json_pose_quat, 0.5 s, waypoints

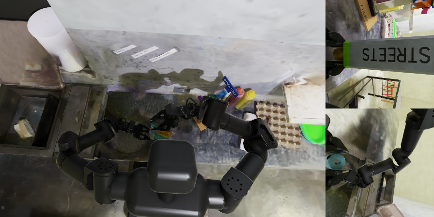R 276 82 390, -26 83 -48, 95 30 0, 31. L 276 95 120, -18 -95 -26, -98 19 0, 25. Camera 37 29 1284, 34 2 -94, 8 -100 1
{"right": {"position": [0.276, 0.082, 0.390], "rotation": [0.409, -0.508, -0.696, -0.301], "gripper": 0.031}, "left": {"position": [0.276, 0.095, 0.120], "rotation": [0.471, 0.504, -0.611, 0.388], "gripper": 0.025}}

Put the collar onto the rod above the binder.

{"right": {"position": [0.273, 0.089, 0.386], "rotation": [0.411, -0.496, -0.704, -0.298], "gripper": 0.000}, "left": {"position": [0.276, 0.095, 0.121], "rotation": [0.469, 0.507, -0.611, 0.386], "gripper": 0.000}}
